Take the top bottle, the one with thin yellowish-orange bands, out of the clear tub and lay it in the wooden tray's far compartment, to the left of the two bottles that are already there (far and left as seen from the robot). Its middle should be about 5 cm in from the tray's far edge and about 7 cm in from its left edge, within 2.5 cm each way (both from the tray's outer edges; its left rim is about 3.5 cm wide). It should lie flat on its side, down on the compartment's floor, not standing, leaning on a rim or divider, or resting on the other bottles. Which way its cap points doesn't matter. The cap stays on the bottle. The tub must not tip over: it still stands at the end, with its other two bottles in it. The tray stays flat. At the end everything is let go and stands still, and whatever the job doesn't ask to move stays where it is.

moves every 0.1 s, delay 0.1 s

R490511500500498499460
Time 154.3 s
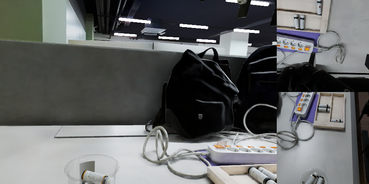C507 R564475354489599512404492474088e602398230

R479521500500495498460
R469531500501493497460
R463536501501491497460
R462538501502490497470
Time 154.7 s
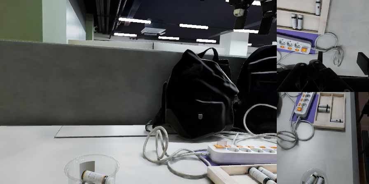C507 R559480353490599511405494469059e601397232

R470529502501493498481
R470528502502492498491
R469528503502491498500
R466531503502489497500
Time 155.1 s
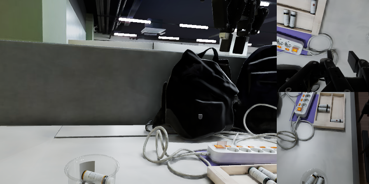C507 R550490353493599511408497461035e599395238

R471527503502491497500
R471528503502490496500
R470529504502488496500
R467532504502487495500
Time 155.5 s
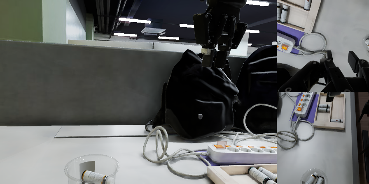C507 R540498352494599511412500453035e596394245

R472526504502489496500
R470527505502488496500
R468527507502487496500
R463528507502486495500
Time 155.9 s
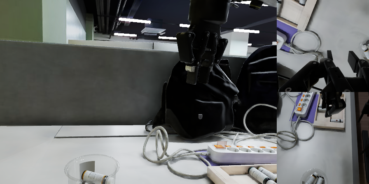C507 R532507351497599512418504443035e592393252

R468524507502488496500
R465525507502488496500
R464526508502488496500
R460529507502488496500
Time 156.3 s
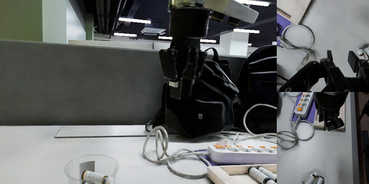C507 R524515351500599513427509433035e587393261

R464524507502490497500
R462525506501491497500
R461526507502490497500
R457528507502489497500
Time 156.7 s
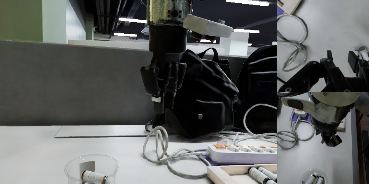C507 R515523351503599514436513424035e581395270

R463524506502491498500
R461525506501491498500
R460525506501491497500
R456527507502490497500
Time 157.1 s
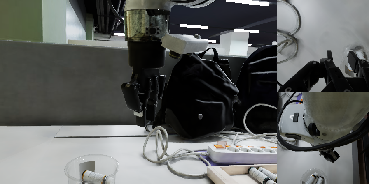C507 R505530351505599515445515418035e575398279

R461523506501493498500
R460524506501493498500
R459524506501493498500
R457524507502493497500
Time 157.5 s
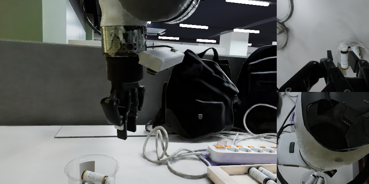C507 R495538351506599516454517413035e569403287

R462521506502494497500
R466519507502496497500
R472516508502498497500
R476513509502499498500
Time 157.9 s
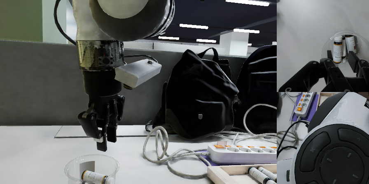C507 R485544350506598517460518410035e562408294

R479510509
R484507508
R487505508
R489504507
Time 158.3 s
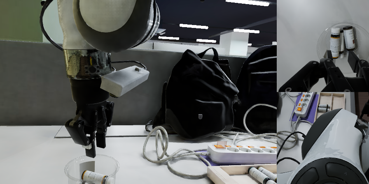C507 R479547351506598517462518409035e559412297

R489503507
R489503506
R491502506
R492502506
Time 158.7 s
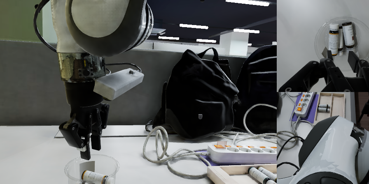C507 R476549351506598517462518409035e557414298

R493501506
R495500506
R497499506
R498499506
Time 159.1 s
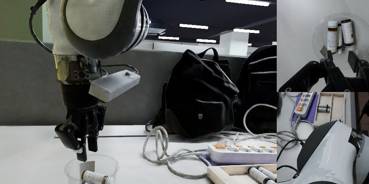C507 R475550351506598517462518409035e555415298

R499498506
R499498505
R499499503
hold
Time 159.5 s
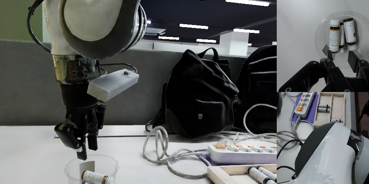C507 R474550352507598518461520410035e555415298

hold
hold
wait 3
R508512499500498499500
R515523498
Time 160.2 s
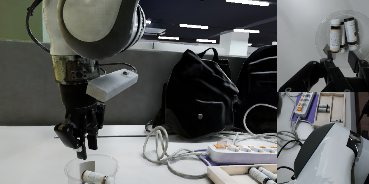C507 R474550353508598519461521410035e554416299

R519530497
R514525496
R508522498
R503519499
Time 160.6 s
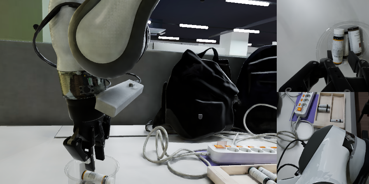C507 R479557353511598519463522410035e553418300

R501517500500499503500
R500516500500499503500
R499514500
R499512500
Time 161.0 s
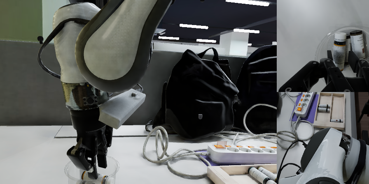C507 R480562354510598519463521410035e552420302

R498511500
R497510501
R496509501
R496509501
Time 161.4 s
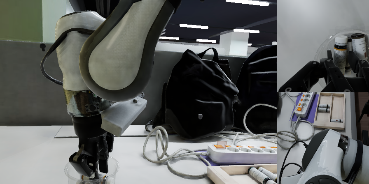C507 R481565354510598519463521409035e551422303

R496506501
R495504500
R495502500
R495501500
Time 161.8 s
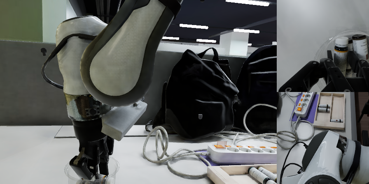C507 R481567354510598519463521409035e551423304

R496501500
R496501500
R497501500
hold
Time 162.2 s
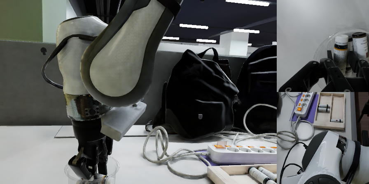C507 R480567354509598519463521409035e551423304

hold
hold
hold
hold
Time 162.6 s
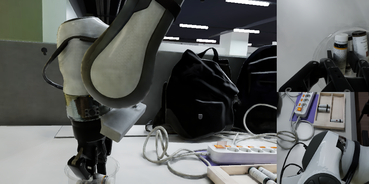C507 R480567354508598519463521409035e551423304

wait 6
R501499499500500500465
R501499500500500500465
R501499500500500500468
R501499500500500500477
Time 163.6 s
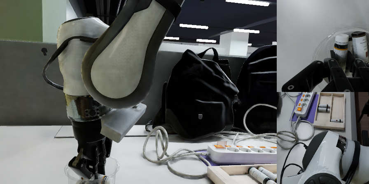C507 R480567354508598519463521409023e551423304

R501499500500500500477
R501499500500500500477
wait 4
R503492495
R506484490
R505470485
R503458481
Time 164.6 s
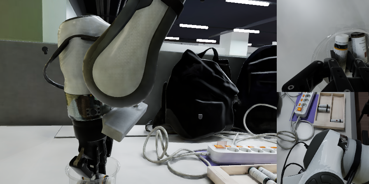C507 R481566353508598519463521409023e552421303

R502442480
R504430480
R524432489497502499490
R545439498496502499490
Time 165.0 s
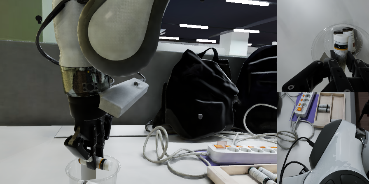C507 R479552349506598521462522410023e557413296

R558457504495502500490
R562473506495502500490
R558483504494501500490
R538490499495500501490
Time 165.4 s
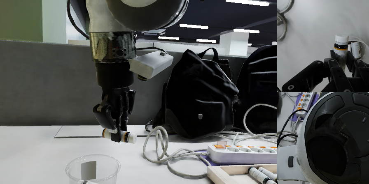C507 R494539352508598519459520411023e567404288

R533492499495500502490
R533493500495500503490
R539493503495501503490
R530493503496500503490
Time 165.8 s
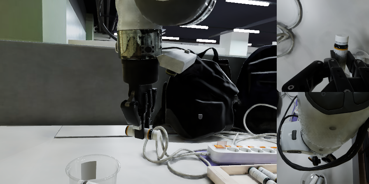C507 R506537353508599515457517411023e573400285

R533494505497500503490
R534495505496500503490
R540497506496501504490
R530497505497500503490
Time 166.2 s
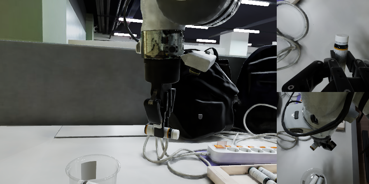C507 R518537355507599512454514412023e577398282

R532498506497501503490
R533499506496501503490
R538500508496501504490
R529499508497500504490
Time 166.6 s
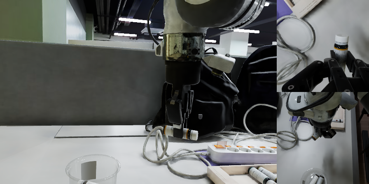C507 R529538357506599510452511413023e580397281

R531500508497500504490
R532502508497500504490
R538504509497501504490
R529503508498500503490
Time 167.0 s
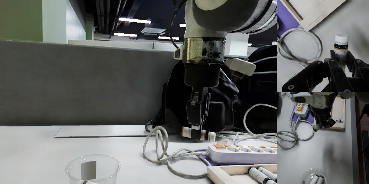C507 R540539359504600507449508414023e583396280

R530505509498500503490
R530507509497500503490
R535509510497501504490
R527507509497500504490
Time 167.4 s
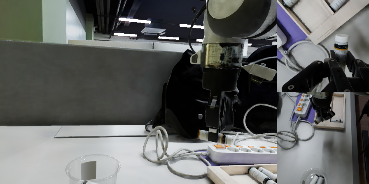C507 R551541361503600505447505415023e585396281

R527512511498500504490
R527517511498500503490
R529521512497500503490
R524520511497500503490
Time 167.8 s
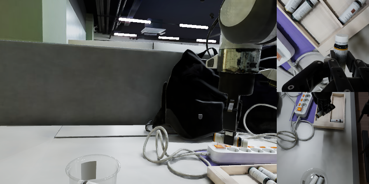C507 R562544363502600503445503416023e587397283

R520520512498499503490
R514520512499499503490
R511519511499499503490
R509518511499499503490
